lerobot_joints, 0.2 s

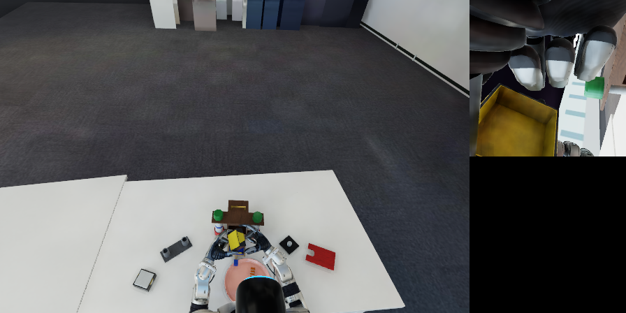R joints -10 -17 16 -8 18 2 21, 289 7 225, -24 95 18, -96 -21 -20, 75, tips -23 -49 125, -21 -146 121, -1 -82 78, 13 -84 73, 29 -89 66. L joints 6 9 -3 -31 4 17 -22, 284 39 208, 15 -96 23, 96 19 20, 65, tips 14 50 136, 13 132 134, 20 80 82, 32 83 75, 44 86 63. Camera -127 66 1125, 68 -3 -73, -1 -100 3
{"right_j1.pos": -10.2, "right_j2.pos": -17.3, "right_j3.pos": 16.0, "right_j4.pos": -7.8, "right_j5.pos": 18.1, "right_j6.pos": 2.4, "right_j7.pos": 21.3, "right_grip.pos": 87, "right_thumb_x.pos": -22.7, "right_thumb_y.pos": -48.6, "right_thumb_z.pos": 125.4, "right_index_x.pos": -21.5, "right_index_y.pos": -145.8, "right_index_z.pos": 121.2, "right_middle_x.pos": -1.3, "right_middle_y.pos": -82.2, "right_middle_z.pos": 77.7, "right_ring_x.pos": 13.1, "right_ring_y.pos": -84.3, "right_ring_z.pos": 73.3, "right_little_x.pos": 28.5, "right_little_y.pos": -88.5, "right_little_z.pos": 66.4, "left_j1.pos": 5.6, "left_j2.pos": 9.0, "left_j3.pos": -2.9, "left_j4.pos": -30.6, "left_j5.pos": 4.3, "left_j6.pos": 17.1, "left_j7.pos": -22.4, "left_grip.pos": 75, "left_thumb_x.pos": 14.4, "left_thumb_y.pos": 49.8, "left_thumb_z.pos": 136.1, "left_index_x.pos": 12.9, "left_index_y.pos": 131.6, "left_index_z.pos": 134.5, "left_middle_x.pos": 19.5, "left_middle_y.pos": 80.1, "left_middle_z.pos": 82.4, "left_ring_x.pos": 32.2, "left_ring_y.pos": 82.6, "left_ring_z.pos": 74.5, "left_little_x.pos": 44.3, "left_little_y.pos": 85.5, "left_little_z.pos": 63.1}

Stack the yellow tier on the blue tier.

{"right_j1.pos": -10.4, "right_j2.pos": -16.1, "right_j3.pos": 18.7, "right_j4.pos": -11.4, "right_j5.pos": 16.1, "right_j6.pos": 6.5, "right_j7.pos": 18.0, "right_grip.pos": 90, "right_thumb_x.pos": -22.6, "right_thumb_y.pos": -49.0, "right_thumb_z.pos": 125.5, "right_index_x.pos": -21.4, "right_index_y.pos": -145.6, "right_index_z.pos": 121.3, "right_middle_x.pos": -1.3, "right_middle_y.pos": -82.2, "right_middle_z.pos": 77.8, "right_ring_x.pos": 13.1, "right_ring_y.pos": -84.3, "right_ring_z.pos": 73.3, "right_little_x.pos": 28.5, "right_little_y.pos": -88.5, "right_little_z.pos": 66.4, "left_j1.pos": 5.6, "left_j2.pos": 9.0, "left_j3.pos": -2.9, "left_j4.pos": -30.6, "left_j5.pos": 4.3, "left_j6.pos": 17.1, "left_j7.pos": -22.4, "left_grip.pos": 26, "left_thumb_x.pos": 14.4, "left_thumb_y.pos": 49.7, "left_thumb_z.pos": 136.1, "left_index_x.pos": 13.0, "left_index_y.pos": 131.6, "left_index_z.pos": 134.5, "left_middle_x.pos": 19.5, "left_middle_y.pos": 80.1, "left_middle_z.pos": 82.5, "left_ring_x.pos": 32.2, "left_ring_y.pos": 82.6, "left_ring_z.pos": 74.5, "left_little_x.pos": 44.3, "left_little_y.pos": 85.5, "left_little_z.pos": 63.1}
